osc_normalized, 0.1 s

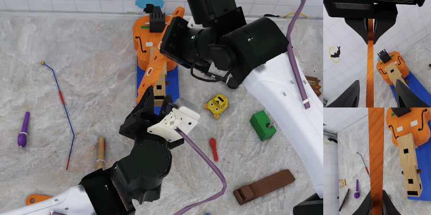R 428 -12 287, 51 47 -72, -8 -80 -59, 9. L 327 4 266, 99 -12 -7, -14 -82 -56, 38. Camera 1 8 841, 47 -2 -88, 1 -100 2

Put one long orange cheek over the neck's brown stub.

[-0.001, 0.002, 0.001, 0.000, 0.000, 0.000, 1.00, 0.000, 0.000, 0.000, 0.002, -0.002, -0.005, 0.15]
